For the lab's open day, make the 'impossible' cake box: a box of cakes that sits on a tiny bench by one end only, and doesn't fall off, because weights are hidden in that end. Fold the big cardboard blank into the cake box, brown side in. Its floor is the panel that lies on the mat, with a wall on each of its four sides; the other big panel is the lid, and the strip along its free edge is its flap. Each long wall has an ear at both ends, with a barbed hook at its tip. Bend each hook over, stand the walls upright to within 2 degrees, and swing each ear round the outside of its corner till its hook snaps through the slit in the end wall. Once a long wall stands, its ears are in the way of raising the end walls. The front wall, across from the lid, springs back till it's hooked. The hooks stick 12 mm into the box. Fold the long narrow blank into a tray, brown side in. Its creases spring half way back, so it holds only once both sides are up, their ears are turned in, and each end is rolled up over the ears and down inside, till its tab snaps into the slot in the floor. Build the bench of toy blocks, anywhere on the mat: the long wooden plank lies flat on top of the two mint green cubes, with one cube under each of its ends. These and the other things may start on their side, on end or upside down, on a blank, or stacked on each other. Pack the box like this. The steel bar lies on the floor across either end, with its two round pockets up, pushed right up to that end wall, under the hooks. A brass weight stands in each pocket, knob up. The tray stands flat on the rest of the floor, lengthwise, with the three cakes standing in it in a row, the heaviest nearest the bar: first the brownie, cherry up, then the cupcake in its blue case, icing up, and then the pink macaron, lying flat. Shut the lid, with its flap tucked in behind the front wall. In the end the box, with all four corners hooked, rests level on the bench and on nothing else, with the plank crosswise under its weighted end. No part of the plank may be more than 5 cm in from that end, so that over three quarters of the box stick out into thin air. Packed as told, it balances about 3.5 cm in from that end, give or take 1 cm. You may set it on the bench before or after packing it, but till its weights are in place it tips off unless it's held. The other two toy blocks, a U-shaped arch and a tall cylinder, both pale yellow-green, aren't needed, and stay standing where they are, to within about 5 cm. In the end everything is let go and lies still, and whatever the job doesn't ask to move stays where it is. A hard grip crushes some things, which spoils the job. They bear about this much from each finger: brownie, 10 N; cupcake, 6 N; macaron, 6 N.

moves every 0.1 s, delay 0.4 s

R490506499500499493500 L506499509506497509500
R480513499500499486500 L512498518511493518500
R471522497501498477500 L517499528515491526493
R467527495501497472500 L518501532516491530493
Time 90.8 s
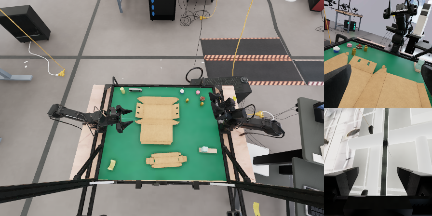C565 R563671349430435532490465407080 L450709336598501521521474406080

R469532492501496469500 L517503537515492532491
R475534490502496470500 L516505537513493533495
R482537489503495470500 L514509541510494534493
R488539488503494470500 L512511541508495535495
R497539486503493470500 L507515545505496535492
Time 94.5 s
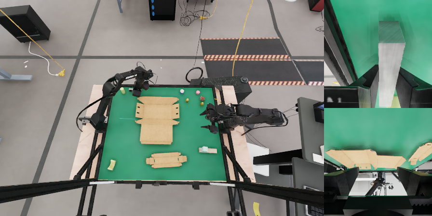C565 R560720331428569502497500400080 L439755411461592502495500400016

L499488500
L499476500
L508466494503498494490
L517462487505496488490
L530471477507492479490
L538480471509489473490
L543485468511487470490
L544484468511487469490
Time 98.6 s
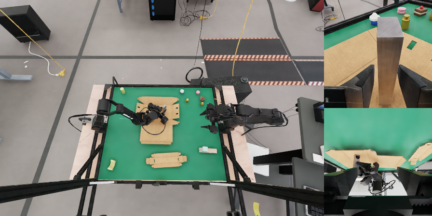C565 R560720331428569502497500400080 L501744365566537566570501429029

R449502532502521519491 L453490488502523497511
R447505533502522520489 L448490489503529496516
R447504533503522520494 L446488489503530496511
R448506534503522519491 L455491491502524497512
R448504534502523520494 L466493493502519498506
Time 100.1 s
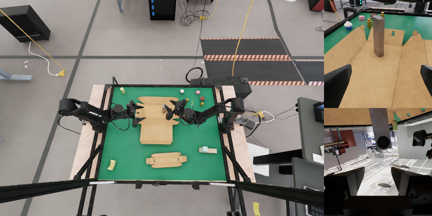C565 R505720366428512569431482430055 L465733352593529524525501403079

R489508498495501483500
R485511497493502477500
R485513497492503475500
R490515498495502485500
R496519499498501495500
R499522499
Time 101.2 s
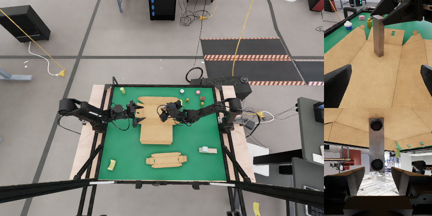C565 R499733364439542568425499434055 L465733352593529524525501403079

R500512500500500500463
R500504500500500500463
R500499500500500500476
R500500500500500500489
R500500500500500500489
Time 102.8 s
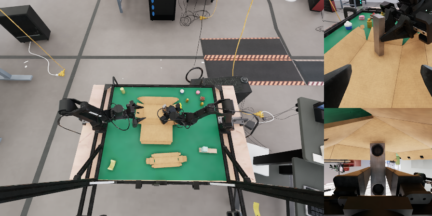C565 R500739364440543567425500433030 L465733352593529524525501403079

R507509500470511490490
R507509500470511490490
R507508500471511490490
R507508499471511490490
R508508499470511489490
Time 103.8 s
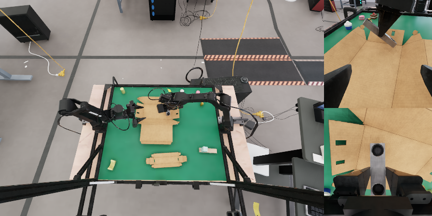C565 R506743364479596516405484473030 L465733352593529524525501403079

R506508499476509491490
R504510499482507494490
R501513499491504497490
R500515499497501499490
R500510500
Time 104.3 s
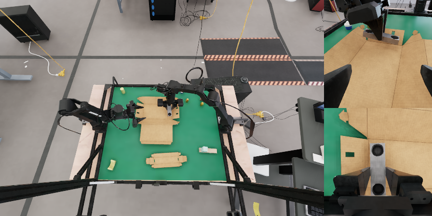C565 R511748364497594465400497500030 L465733352593529524525501403079

R500503500
hold
hold
hold
hold
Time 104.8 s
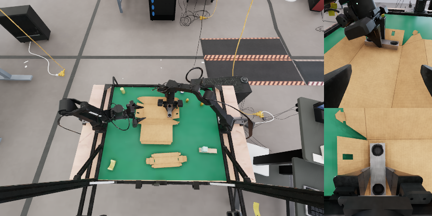C565 R511754363498591458400499503030 L465733352593529524525501403079

R500501499
R502503498
R501503499
hold
R500500500499500500514
R500500500499500499510
R500500500500500499507
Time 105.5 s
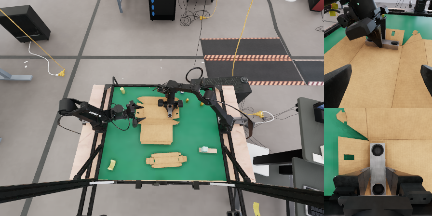C565 R511754363497591458400499503030 L465733352593529524525501403079

hold
hold
hold
hold
hold
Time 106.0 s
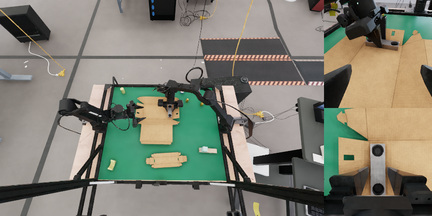C565 R511754363498591458400499503039 L465733352593529524525501403079

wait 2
R501489500
R501477499
R513472503503500501500
R526473506505500500500
R546485511509500499500
R558495514511500500500
R564500515513500500500
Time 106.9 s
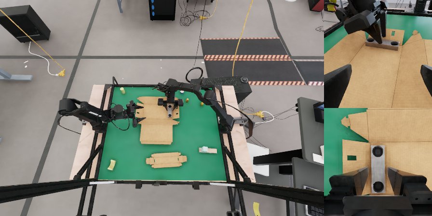C565 R512748363498591458400499503039 L465733352593529524525501403079

R564500516513500500500
R565499515513500499500
R564499516513500499500
R562499515513500499506
R561499514512499499506
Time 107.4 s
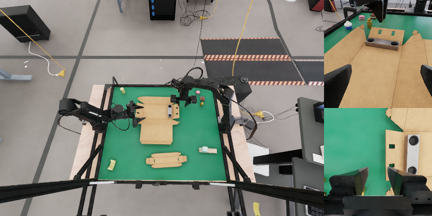C565 R541742369498597477400499503039 L465733352593529524525501403079

R548499511510500500500
R536499509507500500500
R518500504504500500500
R506500502
hold
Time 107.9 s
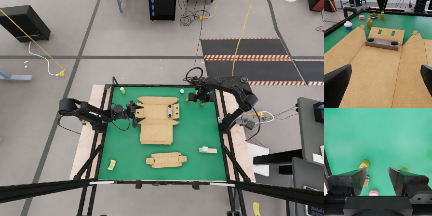C565 R569741376500600495400500503044 L465733352593529524525501403079

hold
hold
hold
R500507499
R500515499
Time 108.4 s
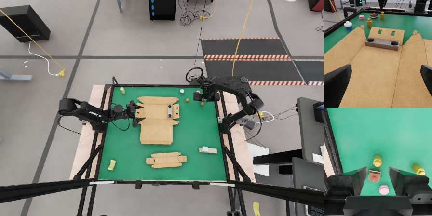C565 R575741378499600500400499503044 L465733352593529524525501403079

R500520499
R500520500
R500520499
R500519499
R500511500500500500465
R501504500499500500465
R500500500500500500477
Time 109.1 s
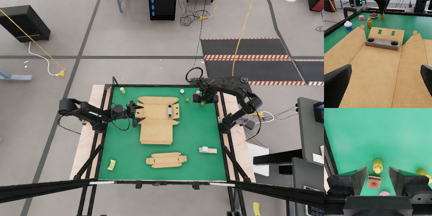C565 R575750377499600501400499503045 L465733352593529524525501403079

R500500500500499499490
R500500499500499500489
R501500499500500500489
hold
hold
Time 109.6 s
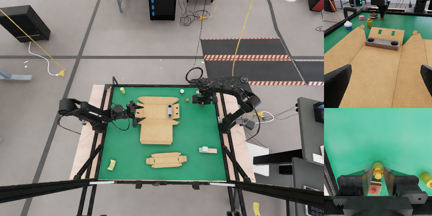C565 R575753377499600500400499503021 L465733352593529524525501403079

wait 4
R500489500
R500477500
R485471499500500501490
R471470498500500503490
R452477498500500504490
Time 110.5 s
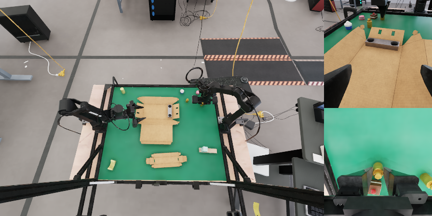C565 R575751377499600501400499503021 L465733352593529524525501403079

R442485496500500505490
R436490495500501506490
R436491496500501506490
R436494496500500505490
R435497496500500505490
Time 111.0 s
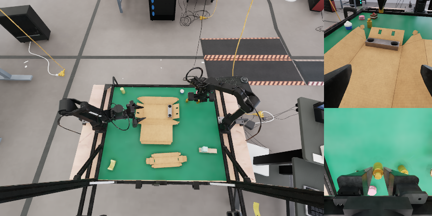C565 R558740376495600500400495502021 L465733352593529524525501403079

R437499496500501505490
R438500496500501506490
R454503497500500505490
R468506498500500503490
R484511500
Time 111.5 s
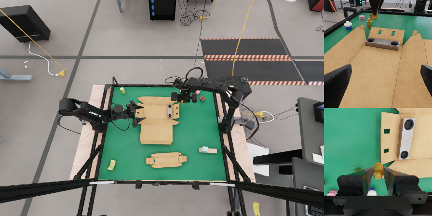C565 R529738374487599500401487503021 L465733352593529524525501403079

R492513501
R498516500
R499517501
R500511501
R499503501
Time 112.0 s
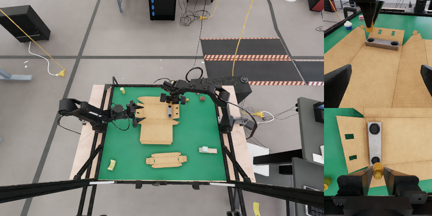C565 R512742373482598500402482503021 L465733352593529524525501403079

hold
hold
hold
hold
R500501501
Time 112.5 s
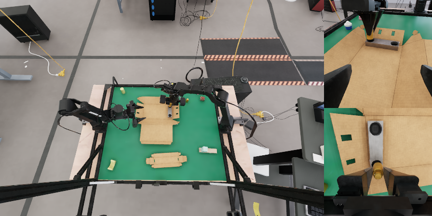C565 R512746373482598500402482503021 L465733352593529524525501403079

R500502500
R500504499
R501505500
R502504500500500498490
R503503501500500496490
R501501500500500493490
R500501500500500491490
R499502500500500490490
R499501500500500490490
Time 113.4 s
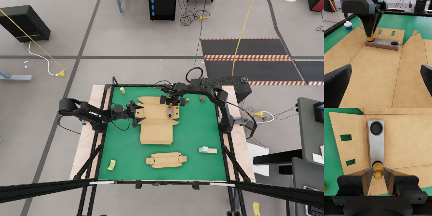C565 R512748373483599500401483503021 L465733352593529524525501403079

R499500501500500494490
hold
hold
hold
hold
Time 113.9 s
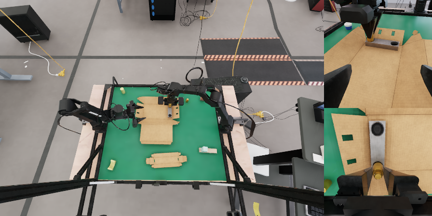C565 R512748373499600500400499503021 L465733352593529524525501403079

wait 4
R499504500
R499507500
R499505500500500500514
R499501499500500500512
R499500500500500500508
hold
hold
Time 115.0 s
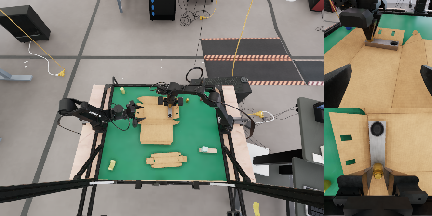C565 R511750373499600499400499503022 L465733352593529524525501403079

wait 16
R501487500
R501475500
R510469503
R519471507
R540487514500500500507
R556502520501500500507
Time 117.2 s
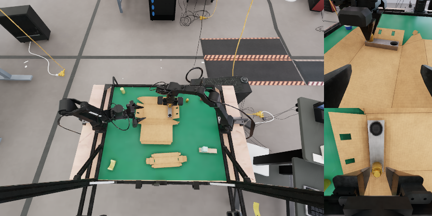C565 R511747373499600500400499503032 L465733352593529524525500403079

R562508522501500500509
R560507522500499500506
R547506517500499499506
R535505512
R516501505
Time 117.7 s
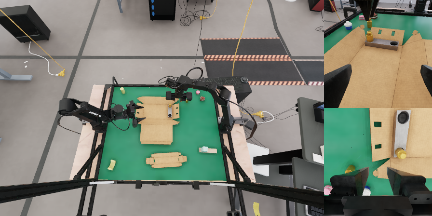C565 R532740381499600500400499504039 L465733352593529524525500403079

R505501502
hold
hold
hold
hold
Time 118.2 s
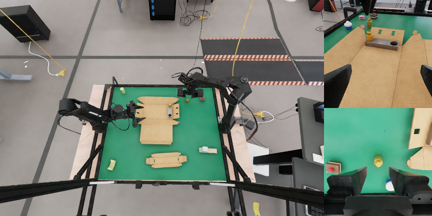C565 R547741386500600500400500502045 L465733352593529524525500403079

R500507500
R500514501
R500520501
R500520500
R500520499
R500518500
R500511500500501500465
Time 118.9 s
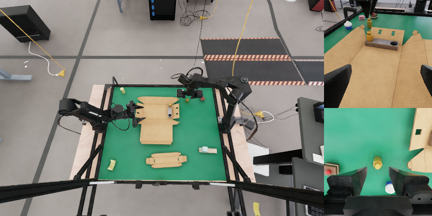C565 R547746386499600500400499503045 L465733352593529524525500403079

R500504499500500500465
R500500500500500500477
R500500500500500500489
R500500500500500500489
R500500500500500500489
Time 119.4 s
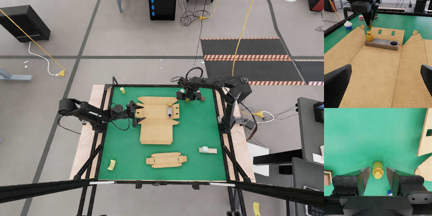C565 R547753386500600500400500503022 L465733352593529524525500403079

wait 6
R500486499
R500473499
R485467487500500503490
R471469474500500505490
R456477461500500507490
R450484455500501507490
R447492451499501508490
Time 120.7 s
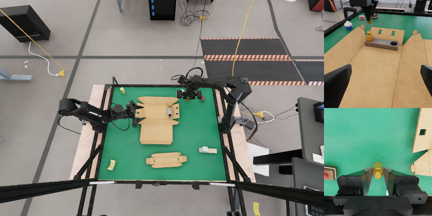C565 R546746385499600500400499503022 L465733352593529524525500403079

R447497451499500508490
R456503461500500507490
R465505469500501506490
R480510484500501503490
R490513493
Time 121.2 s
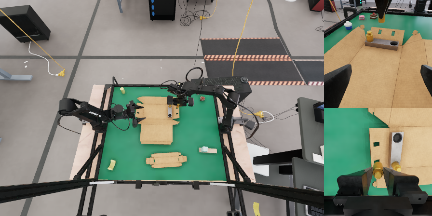C565 R523738365488599500401488504022 L465733352593529524525500403079

R498518499
R500519499
R500512500
R499503500
R500500500
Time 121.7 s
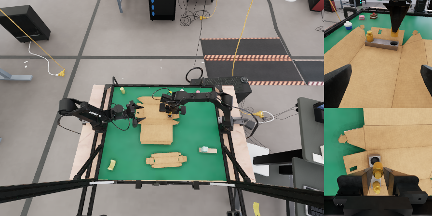C565 R511742354482598500402482504022 L465733352593529524525500403079

hold
R500500500
hold
hold
hold
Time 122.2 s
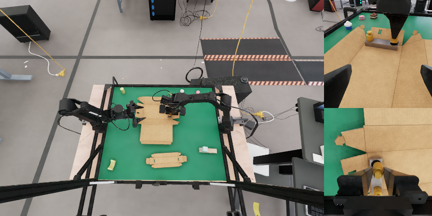C565 R511747354482598500402482504022 L465733352593529524525500403079

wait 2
R501501500
R501503500
R501505501
R501504501500500498490
R502503500500500496490
R501501500500500493490
R499501500500500491490
R499501500499500490490
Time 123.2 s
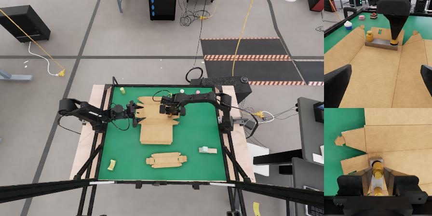C565 R511748354482598500402482504022 L465733352593529524525500403079

R499501500499500490490
R499500500500500494490
hold
hold
hold
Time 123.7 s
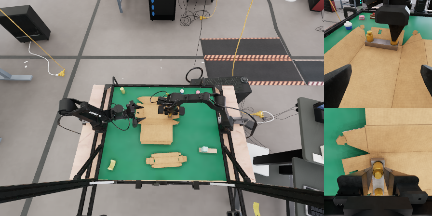C565 R511748354497600499400497503022 L465733352593529524525500403079

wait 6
R499503500
R498507500
R499506501500501500514
R500502500500501500511
R500500500500500500508
hold
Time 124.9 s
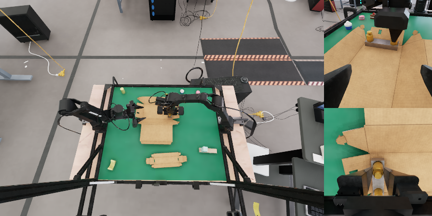C565 R511749354499600500400499503022 L465733352593529524525500403079

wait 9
R501488500 L500490499
R501476500 L499478500
R502466499501497502500 L491486495499503508486
R504462498503494503500 L483498491499506514486
R510477493509481508494 L477509488498507519474
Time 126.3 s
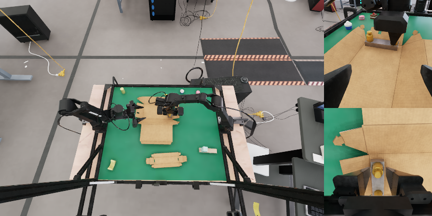C565 R511750354499600500400499504031 L465732352593529524525500403079

R515493489514470512494 L475512487498508520481
R516504487516465514491 L474516487498508520472
R516503486516465514494 L473519487498508520481
R517503487516465514490 L473523486498508520472
R518505486516464514493 L473525486498509520480
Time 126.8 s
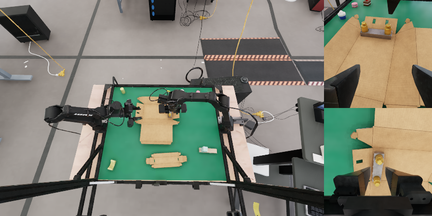C565 R514736352491599507401492486028 L458730348587547517518502402054

R517507486516465514491 L476527488498508518476
R517509485516465514494 L480528490498506516486
R517510485516465514494 L489526494499503509500
R518511485516464514500 L496525497
R515513486514468513492 L499515500
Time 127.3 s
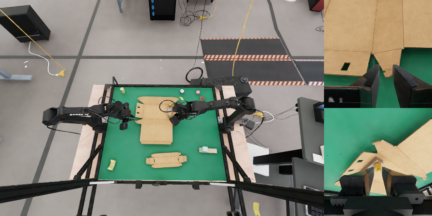C565 R522738345459589517433483428015 L445740341566575503503502400010

R513516488512473511494 L499505500
R507519494507486506500
R503522498502495502500
R500514500
R501505500
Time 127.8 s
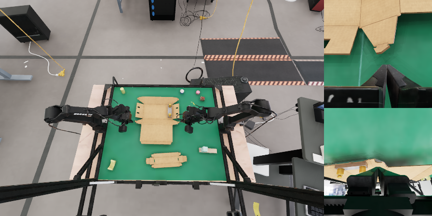C565 R530743338432573506488497401000 L441751339558581500499501400000

hold
hold
hold
hold
R495500499 L505500500
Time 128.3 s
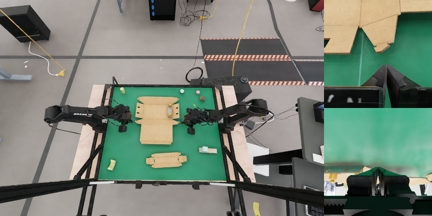C565 R532750337429570502496500400000 L441751339558581500498501400000

R490501500 L511499500
R489496502 L511496501
R491494504 L509494503
R492494506 L508494505
R492494506 L509494506
R490495505 L511495505
R489498504 L511498504
R492499503 L507499502
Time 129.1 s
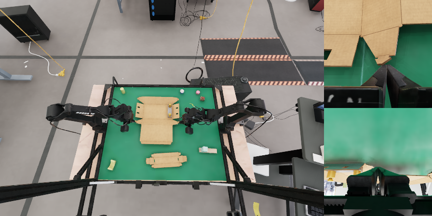C565 R527748338429570502496500400000 L445749340558582500499501400000

R497499501 L503499501
R506501497 L493501498
R513503495 L486503495
R510509497 L490509497
R504513500 L496514499
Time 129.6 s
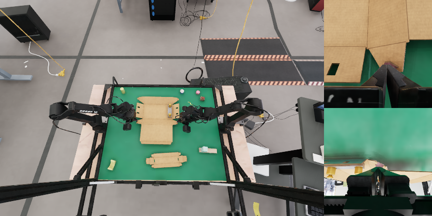C565 R524747340429570502496500400000 L449748342558581500499501400000

R498513501 L502513501
R495512501 L506511501
R489506501 L511506501
R485501501 L515501500
R487493504 L512493503
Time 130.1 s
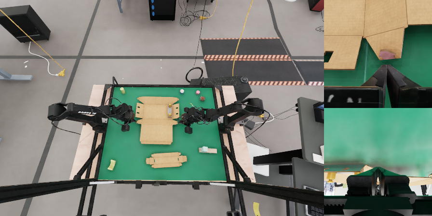C565 R527751339429570502497500400000 L446752341558582500498501400000

R492488508 L508487507
R493487509 L508487508
R490487507 L510489507
R493492504 L507493504
R497497501 L502497501
